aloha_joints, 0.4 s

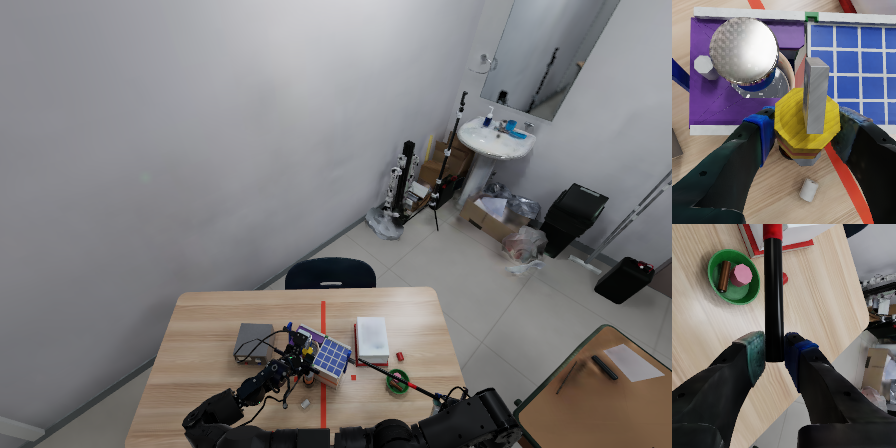R joints -44 109 -56 89 55 -38 63, 162 -356 199, 73 34 -59, 68 -36 64, 11. L joints -32 -41 57 111 -52 26 48, 312 49 192, 55 -38 -74, -48 -87 9, 34. Camera -86 -20 1222, 70 -3 -71, -3 -100 2
[-0.565, -0.722, 0.996, 1.932, -0.910, 0.457, 0.832, 0.36, -0.761, 1.903, -0.970, 1.558, 0.963, -0.665, 1.095, 0.12]

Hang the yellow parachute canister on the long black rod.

[-0.893, -0.367, 0.986, 1.611, -0.992, 0.296, 1.067, 0.00, -0.679, 1.883, -1.015, 1.554, 0.908, -0.662, 1.069, 0.00]
